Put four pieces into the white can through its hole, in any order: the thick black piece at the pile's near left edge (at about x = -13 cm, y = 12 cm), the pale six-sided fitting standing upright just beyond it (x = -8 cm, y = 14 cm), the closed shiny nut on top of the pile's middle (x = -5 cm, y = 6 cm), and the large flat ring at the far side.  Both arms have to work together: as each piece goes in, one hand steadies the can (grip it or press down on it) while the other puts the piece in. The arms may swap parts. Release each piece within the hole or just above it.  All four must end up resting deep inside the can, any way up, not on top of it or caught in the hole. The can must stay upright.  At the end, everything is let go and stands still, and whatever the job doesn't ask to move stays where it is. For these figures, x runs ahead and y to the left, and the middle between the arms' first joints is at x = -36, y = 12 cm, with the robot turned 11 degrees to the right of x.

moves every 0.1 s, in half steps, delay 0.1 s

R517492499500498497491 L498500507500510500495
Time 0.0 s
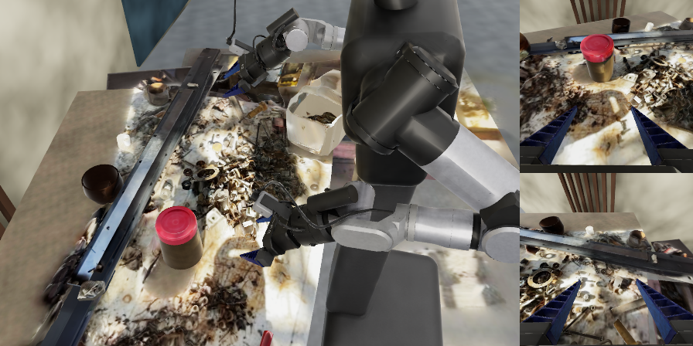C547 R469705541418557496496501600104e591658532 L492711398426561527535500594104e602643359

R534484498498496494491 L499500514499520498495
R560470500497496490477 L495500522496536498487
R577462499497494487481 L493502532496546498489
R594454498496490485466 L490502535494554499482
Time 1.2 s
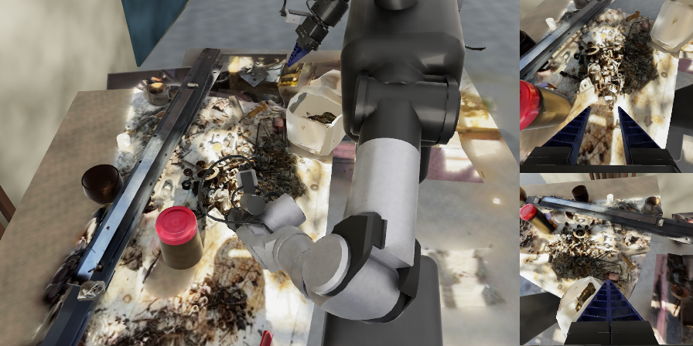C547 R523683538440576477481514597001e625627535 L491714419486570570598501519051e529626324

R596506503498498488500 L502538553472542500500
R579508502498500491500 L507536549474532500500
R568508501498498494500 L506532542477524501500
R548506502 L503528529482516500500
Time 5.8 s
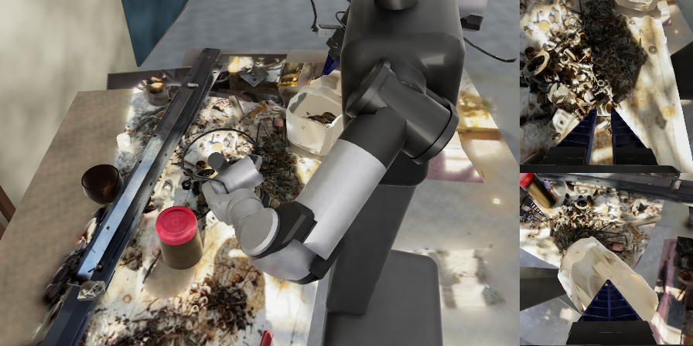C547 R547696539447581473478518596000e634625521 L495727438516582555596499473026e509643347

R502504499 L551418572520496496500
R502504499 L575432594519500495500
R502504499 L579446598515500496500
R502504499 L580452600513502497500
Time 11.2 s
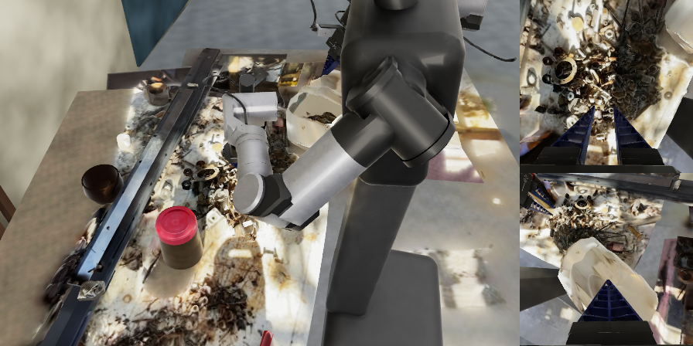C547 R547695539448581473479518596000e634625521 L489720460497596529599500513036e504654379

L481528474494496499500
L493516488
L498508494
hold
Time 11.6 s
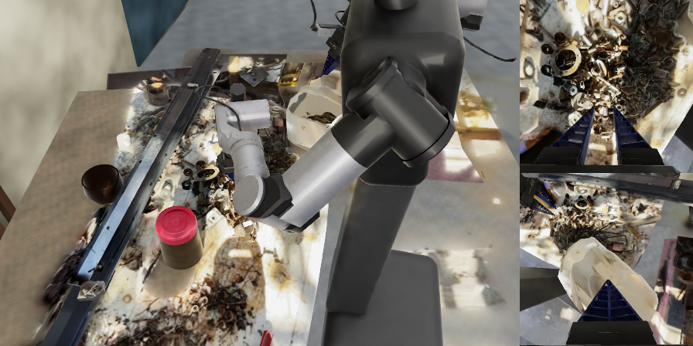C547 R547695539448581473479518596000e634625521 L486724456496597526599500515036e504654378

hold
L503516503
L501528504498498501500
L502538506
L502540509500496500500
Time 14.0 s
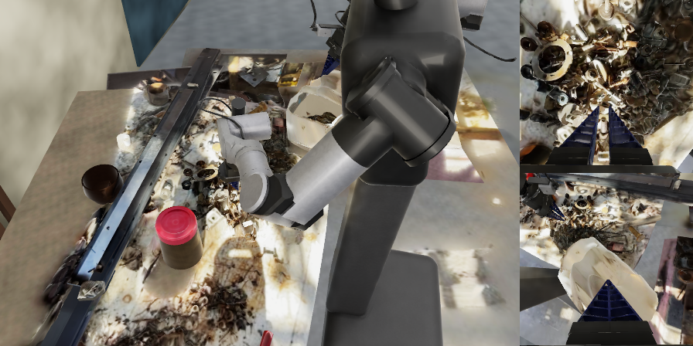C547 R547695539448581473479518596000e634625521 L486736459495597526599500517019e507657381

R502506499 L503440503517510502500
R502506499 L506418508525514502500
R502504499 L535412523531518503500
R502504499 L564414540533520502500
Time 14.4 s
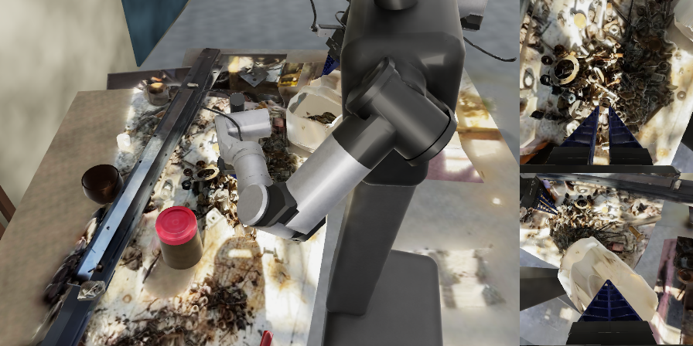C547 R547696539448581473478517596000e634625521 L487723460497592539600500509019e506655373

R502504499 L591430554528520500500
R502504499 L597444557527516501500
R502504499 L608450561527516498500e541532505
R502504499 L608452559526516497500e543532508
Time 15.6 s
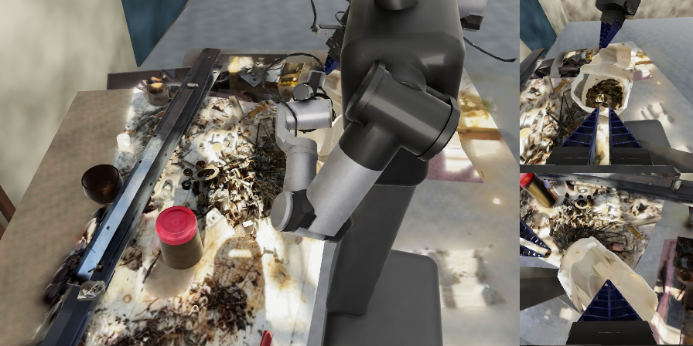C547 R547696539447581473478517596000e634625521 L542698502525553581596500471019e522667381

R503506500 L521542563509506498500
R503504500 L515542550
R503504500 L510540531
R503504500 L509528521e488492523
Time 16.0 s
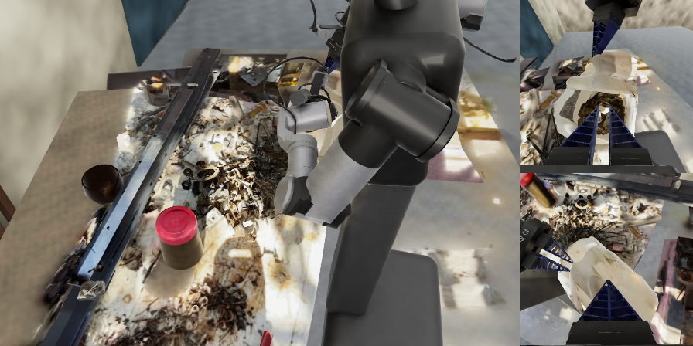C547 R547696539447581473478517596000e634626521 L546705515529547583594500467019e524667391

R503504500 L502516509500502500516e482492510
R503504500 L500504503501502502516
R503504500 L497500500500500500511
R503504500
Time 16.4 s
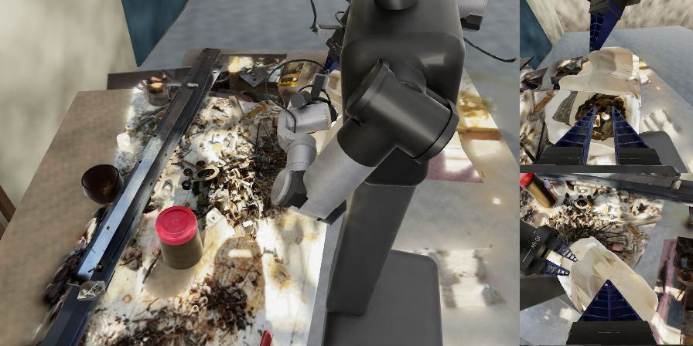C547 R547696539447581473478517596000e634626521 L547708517530547583594500466033e523667394

R503504500
R503504500
R503504500
R503504500
R503504500
R503504500
R503504500
R503504500
R503504500
R503504500
R503504500
R503504500
R503504500
R503504500
R503504500
R503504500
R502502499 L495486488
R502500499 L491472474497502500500
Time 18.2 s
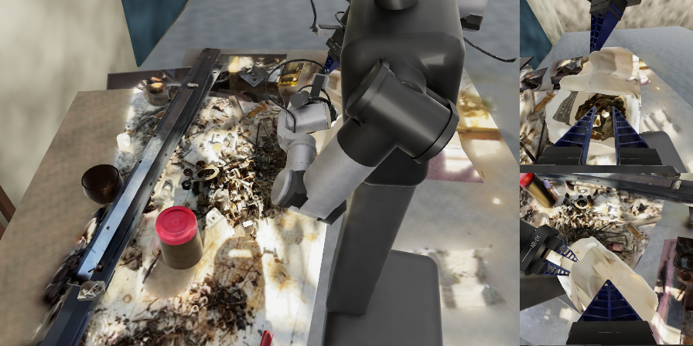C547 R547696539447581473478517596000e634626521 L547707516530547583594500466033e522666393

R500498500 L480458451493508504500
R500496500 L473450436489512506500
L455474418485516510500
L447502404480522514500e418440454
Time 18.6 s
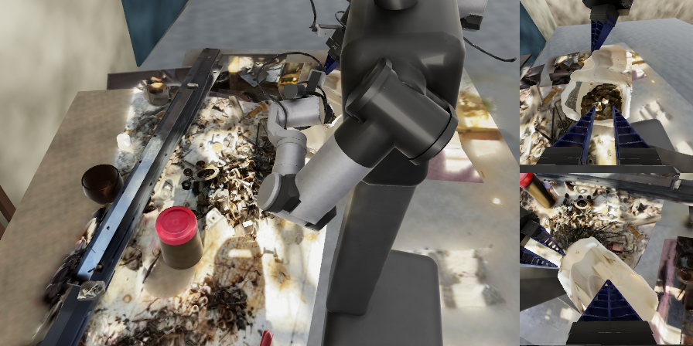C547 R547696539448581473479518596000e634625521 L542700505534554577592499460033e514662386

L436526397476524518500e425436456
L437534399476526518500
L437540399474524516500
L434540399476522518500
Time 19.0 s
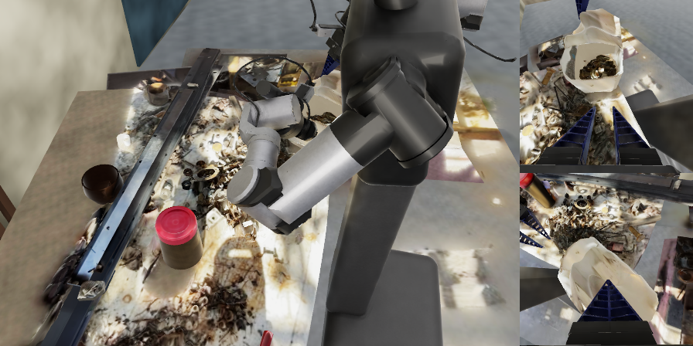C547 R547696539448581473479518596000e634625521 L530705483539570560583501444033e500650377

L437540399478522518500
L437542396478522518500
L439544398478522518505
L440544399480522519505
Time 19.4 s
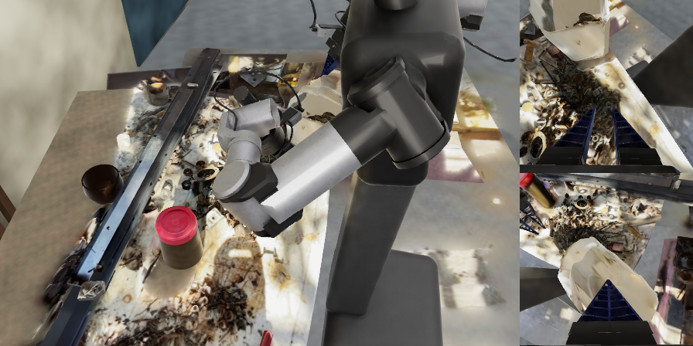C547 R547696539448581473479518596000e634625521 L517714462538583541572501431034e495642371

L447546411483518517500
L455548423486514514500
L466546440489510509500
L474544449492508506500
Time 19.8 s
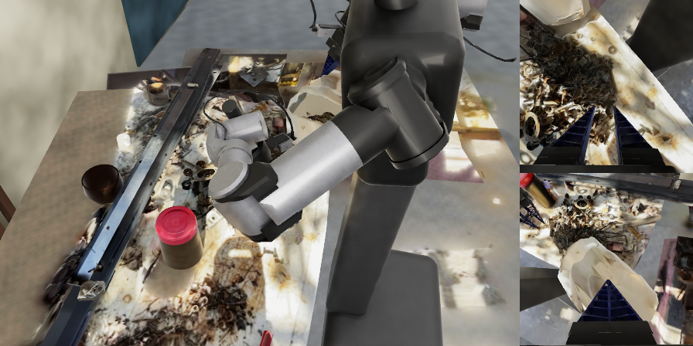C547 R547696539448581473479518596000e634625521 L507723445532591527563501422038e494638366

L483536464494506505500
L488528473
L495514488
L498506494
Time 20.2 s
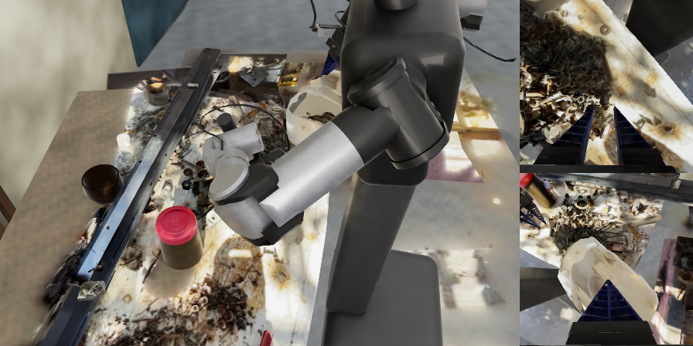C547 R547696539448581473479518596000e634625521 L503729438530593523560500420038e494638364

hold
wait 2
L501502502497490500500
L501502502496478498500
L504502502495464497500
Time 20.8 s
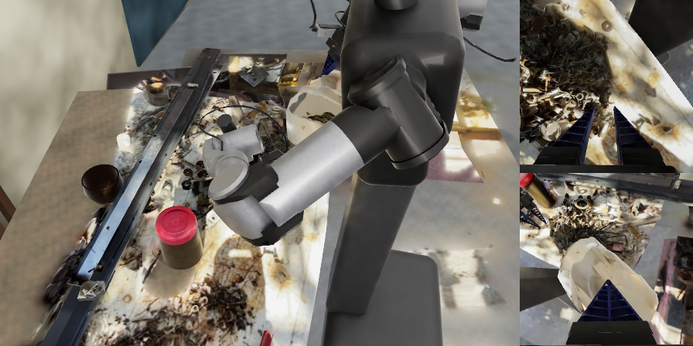C547 R547696539448581473479518596000e634625521 L503729438529593523564499423038e495637364

L501504502492454496500
L503504503492450496500
L505504503492446496500
L507502502491444495500
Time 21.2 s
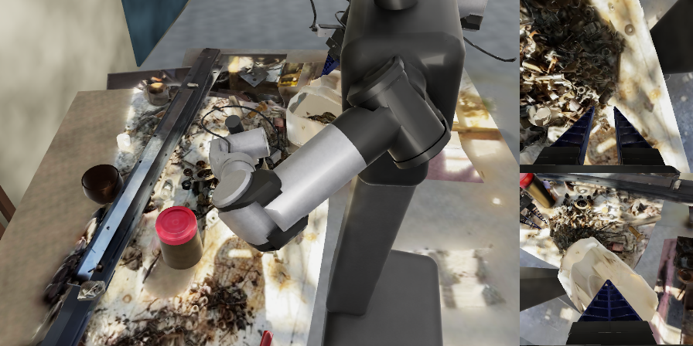C547 R547696539448581473479518596000e634625521 L503730439523594526587493451038e496639362

L506502501489444496500
L504504502489446496500
L508504504491446495500
L504504502491446495500
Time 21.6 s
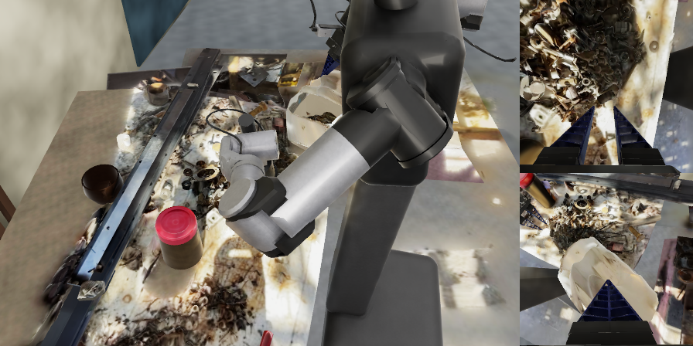C547 R547696539448581473479518596000e634625521 L504731439514595526599488492038e499643361

L505504503491446495500
L504504502491444495500
L507502502491444495500
L504504502491444495500
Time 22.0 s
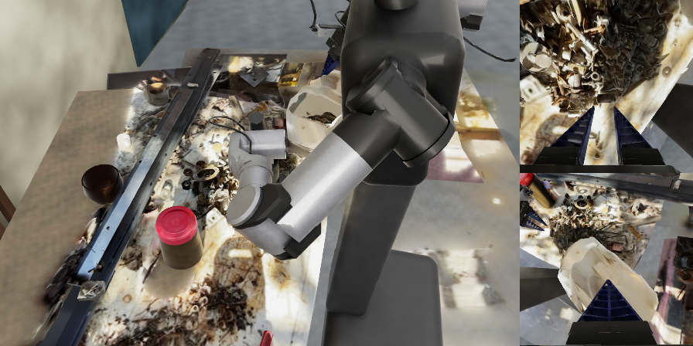C547 R547696539448581473479518596000e634625521 L504732439507597524593486534038e503647362

L505504503491446495500
L504504502489446496500
L504504502489444496500e529536520
L504504502491444495500e532536520
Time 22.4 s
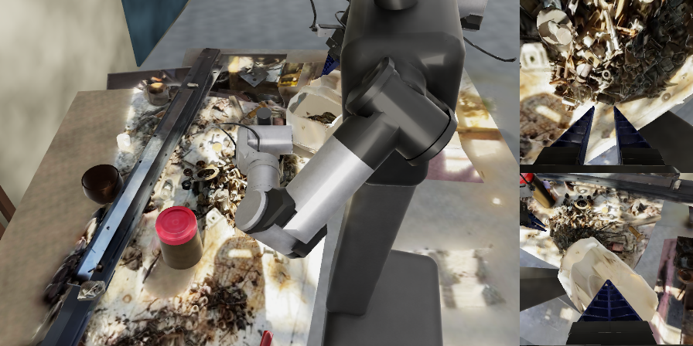C547 R547696539448581473479518596000e634625521 L504732439501598518571487569038e506653365

L506506501489444493500
L503506500488444495500
L503504500489444496500
L504504499491444495500
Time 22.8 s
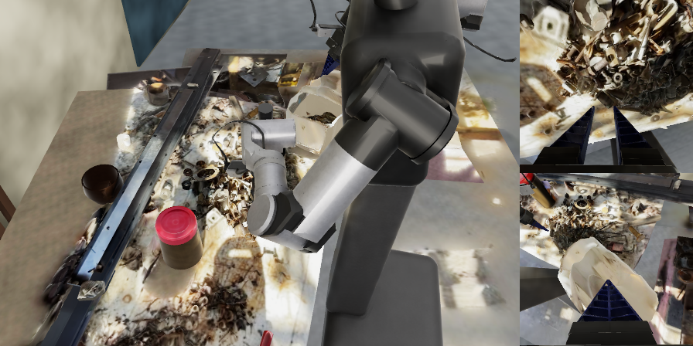C547 R547696539448581473479518596000e634625521 L505733440498600509536492593038e511659370

L504506499491444495500
L503510500491450495500
L504512499492458496500
L503522497493470498500
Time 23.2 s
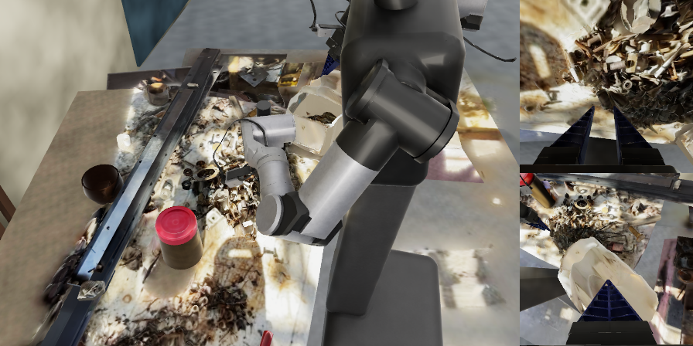C547 R547696539448581473479518596000e634625521 L506734440499600503498497600038e515662375

L503530497496482498500e495498507
L502530499499492498500e488494502
L497526497
L500514497499500498494
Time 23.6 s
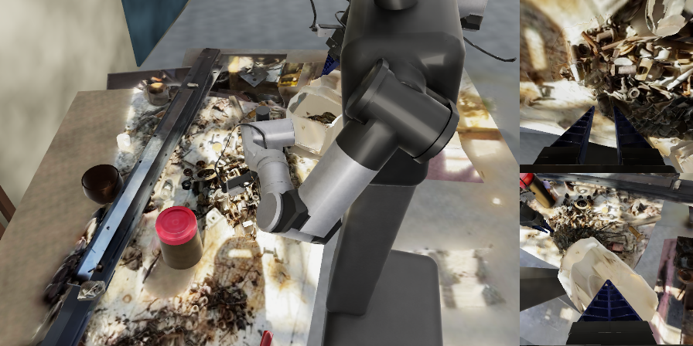C547 R547696539448581473479518596000e634625521 L506739440500600500486500599038e515663376

L502504499499500498494
L501500502500500500488
L500500500500500500488
L500500500500500500488
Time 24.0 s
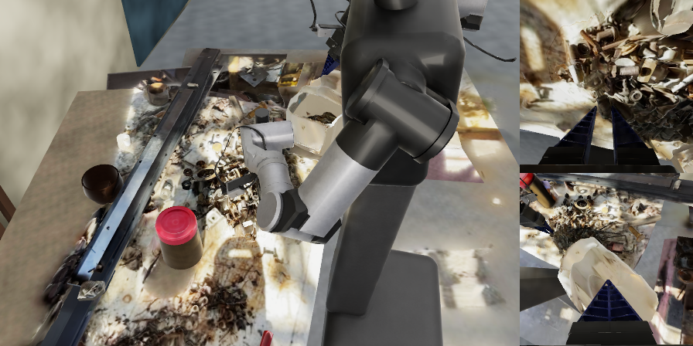C547 R547696539448581473479518596000e634625521 L506740440500600500486500599027e515663377

L500502500500500500488
L500502500500500500494
L500500500500500500494
L500500500500500500494
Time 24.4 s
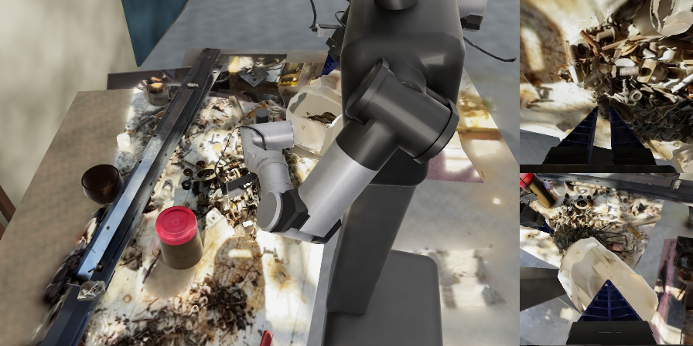C547 R547696539448581473479518596000e634625521 L506740440500600500486500599024e515662377

L500500500500500500504
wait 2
R502502499 L500482500500508500500
R502504499 L500464500500518503500
R503506500 L498438504501534504500
R503506500 L504422507502546506500
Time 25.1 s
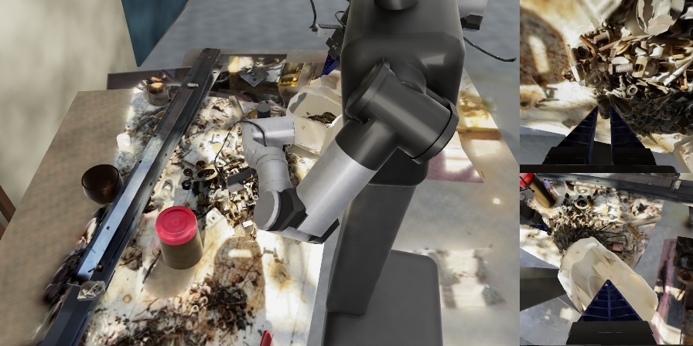C547 R547696539447581473478517596000e634625521 L506735440499600500496500600024e513661376

R503506500 L502428522506554511500e446460503
R503504500 L508440532509558511500e445456509
R503504500 L508454538510560512500
R503504500 L512462542511560514500
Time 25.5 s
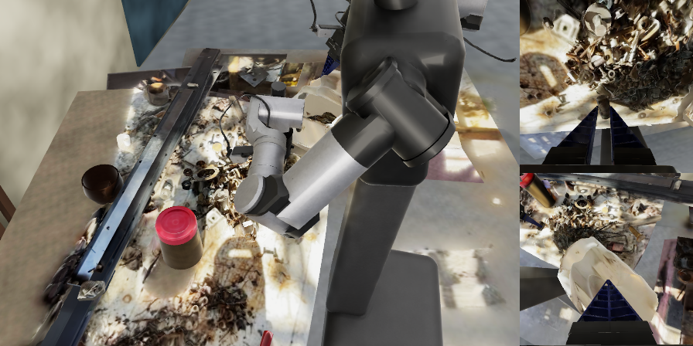C547 R547696539447581473478517596000e634626521 L507722444494600506535497594024e504654378

R503504500 L514468543511560514500
R503504500 L514472545511558514500e468466518
R503504500 L517472548514558514500e468466518
R503504500 L518472547514560514500
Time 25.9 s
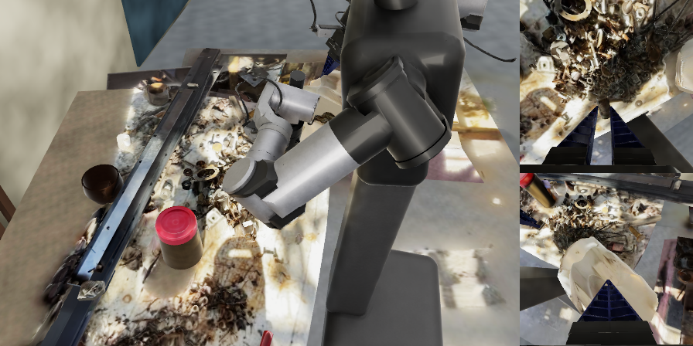C547 R547696539447581473478517596000e634626521 L510715454489598518571495570024e498649381

R503504500 L525470549516558513500
R503504500 L528468552517556512500
R503504500 L536466559522556511500
R503504500 L541464562525554511500
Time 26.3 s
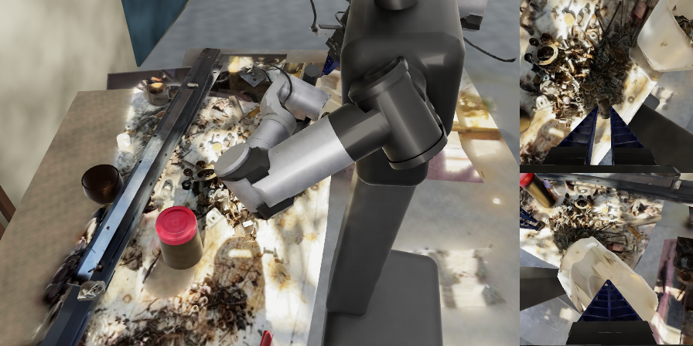C547 R547696539447581473478517596000e634626521 L516709465492593535594496533024e495644384

R503504500 L554462565529552507500
R503504500 L563458570533552502500
R503504500 L568462576536548499500e508514501
R503504500 L569468583538546499500e515522506
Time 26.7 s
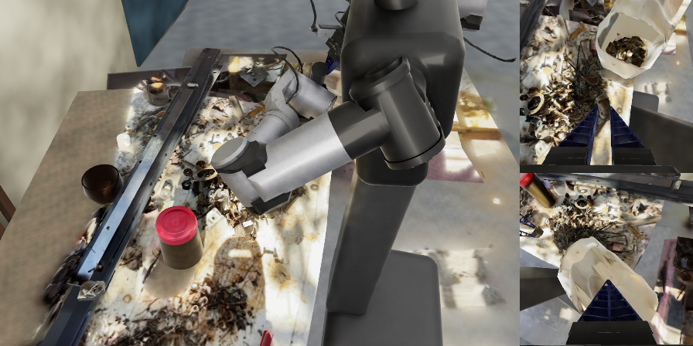C547 R547696539447581473478517596000e634626521 L527701479506583556600497493024e494643385

R503506500 L576486592543540493500
R503506500 L577500600545536489500
R504506499 L571520592538526487500
R504506499 L560528588534520485500
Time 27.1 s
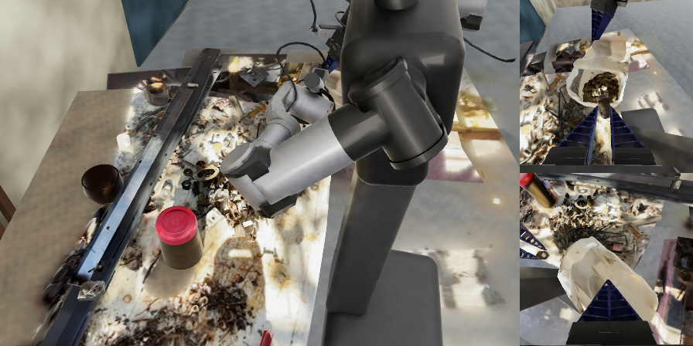C547 R547696539447581473478517596000e634626521 L543697499529561574593500464024e498648388

R504506499 L545542567522512489500
R504506499 L525550552510506497500
R503506500 L517544533
R503506500 L508534522
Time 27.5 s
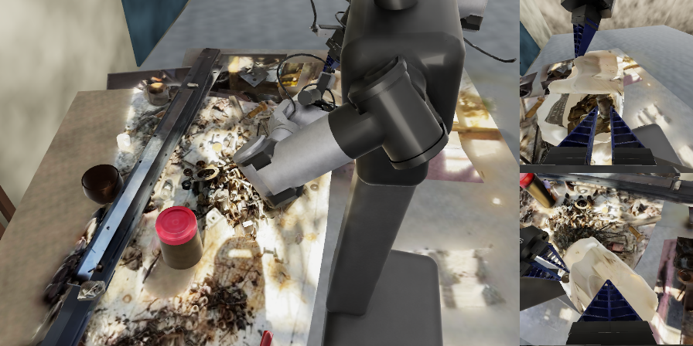C547 R547696539447581473478517596000e634626521 L552705513539547579590500456024e503652397

R504506499 L503518510500500500514
R504506499 L503504503500500500514
R504506499 L500502500500500500510e506506495
R504506499
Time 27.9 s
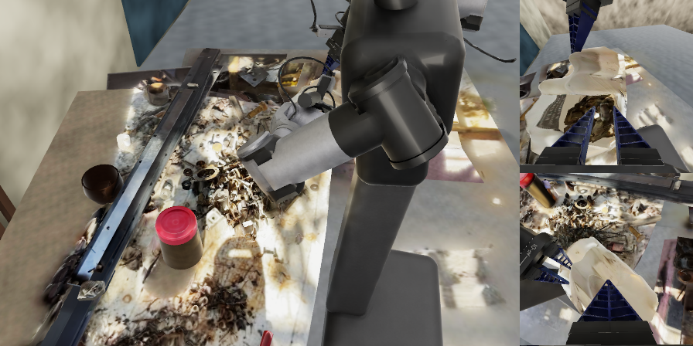C547 R547696539447581473478517596000e634626521 L553708515539547579590500456036e504653400

R504506499
R504506499
R504506499
R504506499
R504506499
R504506499
R504506499
R504506499
R504506499
R504506499
R504506499
R504506499
R504506499
R504506499
R504506499
R504506499
R503502500 L493486488500498500500
R502500499 L487472475498494501500
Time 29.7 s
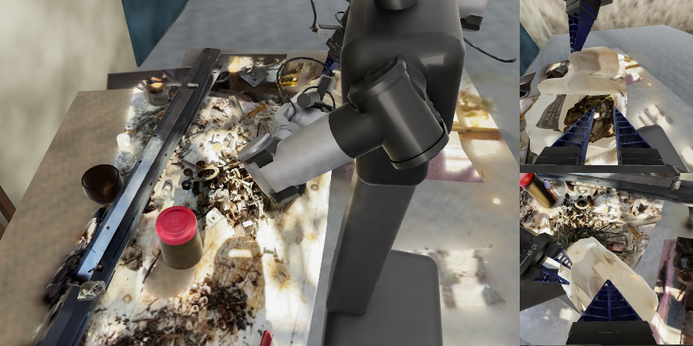C547 R547696539447581473478517596000e634626521 L553708514539547579590500456037e505654399

R502498499 L470456457496488501500
R500496500 L461446447497484500500
L425470447496476501500
L401498452491470502500
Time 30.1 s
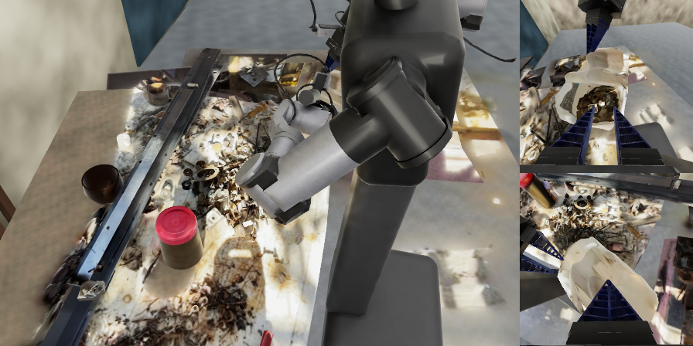C547 R547696539447581474479518596000e634625521 L545701505530550581594500465037e504655387

L385520458488468502500
L386526462490468500500
L383532462490468500505
L382532460488468502505
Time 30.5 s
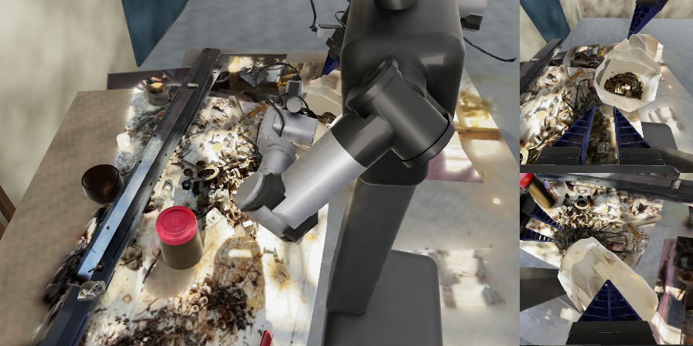C547 R547696539447581473479518596000e634625521 L522704497511556582599499487037e505655376

L380532462488468502514e512504474
L381532463490468500512e512506480
L382534460490468498523
L379534460489468499518
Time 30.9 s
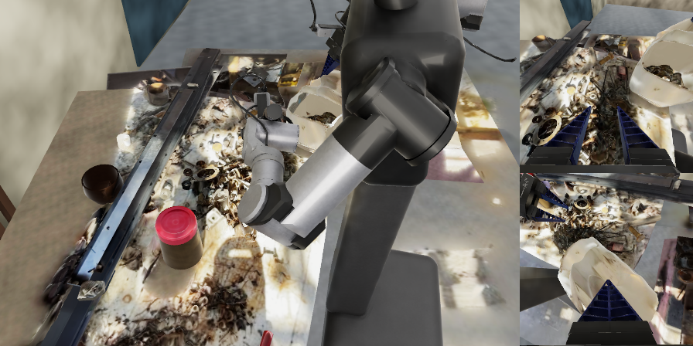C547 R547696539447581473479518596000e634625521 L498711489493563578600499510054e506655371

L382534460489470499525
L383534462492470499517
L395538465493474498517e499504511
L410540470493478498509
